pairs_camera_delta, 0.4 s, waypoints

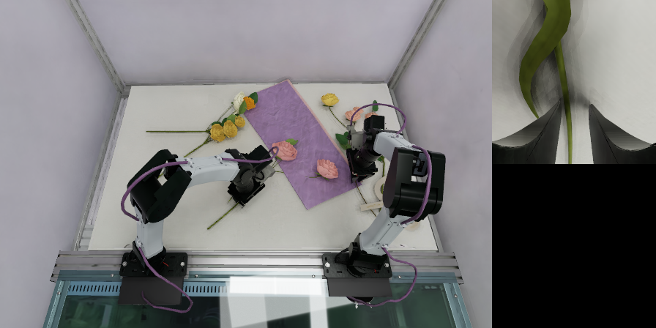R 383 49 1033, -1 34 94, -100 9 -4, 21. L -17 128 1002, 14 42 90, 68 62 -39, 27. Camera 950, -2 -49 -87

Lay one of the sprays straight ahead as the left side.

R: position x=+0 y=+2 z=+11 rotation rx=+0.1 ry=+0.0 rz=+0.0 grip=-21 | L: position x=-1 y=+2 z=+17 rotation rx=+2.0 ry=-0.5 rz=-1.6 grip=-27
